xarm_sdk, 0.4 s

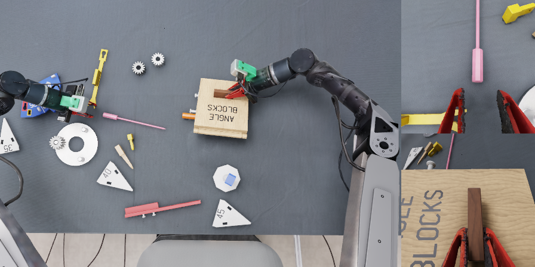R 499 -84 88, -19 80 -57, 88 -12 -46, 12. L 466 345 60, -15 -61 -78, -97 25 0, 30. Camera 279 0 995, 11 1 -99, -2 -100 -1
right.set_servo_cartesian([499.5, -83.6, 88.4, -141.0, -43.0, 53.4])
right.set_gripper_position(103)
left.set_servo_cartesian([466.2, 345.4, 60.4, -179.7, -38.6, -104.4])
left.set_gripper_position(257)

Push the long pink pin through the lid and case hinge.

right.set_servo_cartesian([499.5, -83.5, 88.2, -140.9, -43.0, 53.3])
right.set_gripper_position(0)
left.set_servo_cartesian([464.5, 325.3, 43.2, -180.0, -38.7, -104.5])
left.set_gripper_position(280)
